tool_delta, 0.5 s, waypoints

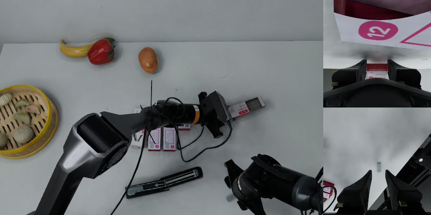R 170 779 121, -1 100 2, 45 2 -89, 34. L 172 813 358, 81 54 22, -27 1 96, 36. Camera 830, -3 90 43, 100 3 0

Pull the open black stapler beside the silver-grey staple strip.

R462457441500486510515 L500500500500500500499
